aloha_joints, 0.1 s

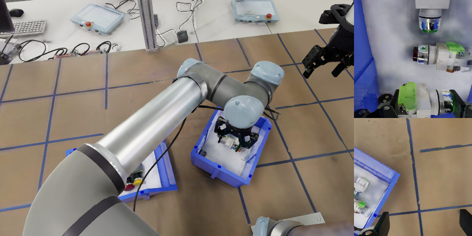R joints 61 -88 91 -89 -92 -23, 486 -498 297, -10 2 -99, -10 -100 -1, 88. L joints -136 -134 -61 -91 89 -6, 386 -225 95, -21 18 -96, -64 -77 0, 64. Camera 152 2 772, 48 -8 -87, -17 -99 0
[-2.374, -2.339, -1.066, -1.587, 1.546, -0.111, 0.73, 1.067, -1.533, 1.596, -1.554, -1.598, -0.405, 1.00]

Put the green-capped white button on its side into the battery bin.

[-2.378, -2.358, -1.161, -1.470, 1.544, -0.122, 0.28, 1.067, -1.533, 1.596, -1.554, -1.598, -0.405, 1.00]
